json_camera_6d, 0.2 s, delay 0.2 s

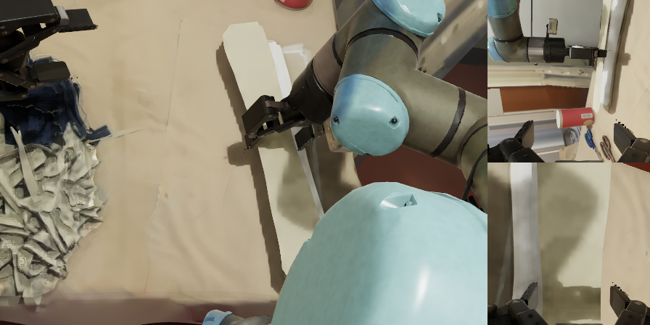R 42 -29 920, -43 44 79, -87 2 -49, 81. L -182 -128 715, 78 -20 60, -46 47 76, 88. Camera 858, 23 -40 -89
{"right": {"position": [0.042, -0.029, 0.920], "rotation": [0.230, 0.897, -0.377, -0.872, 0.018, -0.489], "gripper": 0.081}, "left": {"position": [-0.182, -0.128, 0.715], "rotation": [0.427, 0.861, -0.275, -0.459, 0.468, 0.755], "gripper": 0.088}}

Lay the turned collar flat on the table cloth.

{"right": {"position": [0.006, -0.045, 0.878], "rotation": [0.278, 0.880, -0.385, -0.675, -0.106, -0.730], "gripper": 0.070}, "left": {"position": [-0.182, -0.128, 0.715], "rotation": [0.427, 0.861, -0.276, -0.458, 0.469, 0.755], "gripper": 0.088}}
